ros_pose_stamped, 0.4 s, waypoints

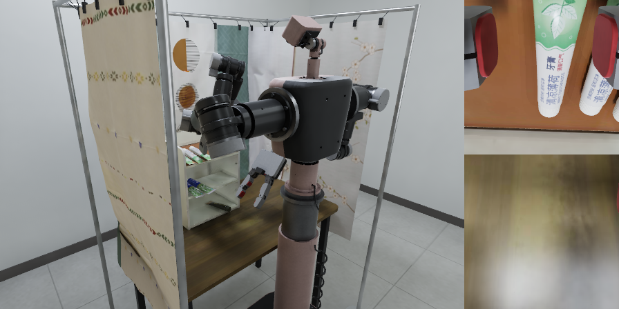R 298 3 122, 0 66 -75, 100 0 1, 106. L 443 112 367, 48 2 -88, -2 100 0, 65. Camera -596 848 805, 72 -60 -34, -64 -77 0
right_pose: {position: {x: 0.2982, y: 0.0033, z: 0.1218}, orientation: {x: -0.659, y: -0.664, z: -0.252, w: 0.247}}
right_gripper: {position: 0.1060}
left_pose: {position: {x: 0.4427, y: 0.1121, z: 0.3671}, orientation: {x: -0.012, y: 0.969, z: 0.005, w: 0.247}}
left_gripper: {position: 0.0650}

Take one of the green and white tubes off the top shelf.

right_pose: {position: {x: 0.2983, y: 0.0033, z: 0.1218}, orientation: {x: -0.659, y: -0.664, z: -0.252, w: 0.247}}
right_gripper: {position: 0.1058}
left_pose: {position: {x: 0.4868, y: 0.1044, z: 0.3635}, orientation: {x: -0.044, y: 0.954, z: 0.013, w: 0.296}}
left_gripper: {position: 0.0665}
